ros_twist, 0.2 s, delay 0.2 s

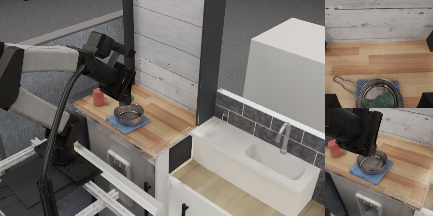R 245 20 88, 75 -5 -66, -5 -100 1, 39. Camera -427 -743 730, 62 56 -55, 67 -74 1

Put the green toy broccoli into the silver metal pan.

twist: {linear: {x: 0.004, y: 0.002, z: -0.004}, angular: {x: 0.00, y: -0.01, z: 0.01}}
gripper: {position: 0.020}
